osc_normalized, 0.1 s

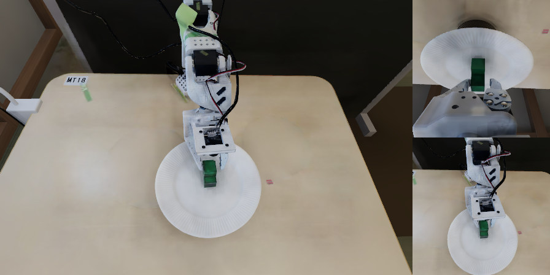R 277 20 120, 58 3 -82, -6 100 0, 27. Camera 441 -11 456, -54 6 -84, 5 100 4

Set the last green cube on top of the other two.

[0.001, -0.008, 0.024, -0.001, 0.000, -0.004, 0.47]
